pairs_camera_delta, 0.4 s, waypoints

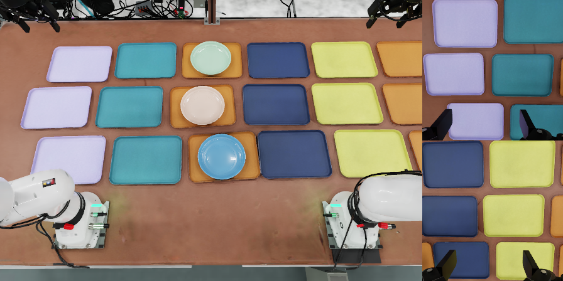R 530 -352 781, 0 35 94, 100 0 0, 89. L -520 -342 786, 0 36 93, 100 -2 0, 89. Camera 1043, -1 -36 -93

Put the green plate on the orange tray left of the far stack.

R: position x=-1 y=+7 z=-3 rotation rx=-0.3 ry=-0.3 rz=+0.1 grip=+1 | L: position x=+0 y=+1 z=-1 rotation rx=-0.2 ry=+0.1 rz=-0.2 grip=+1
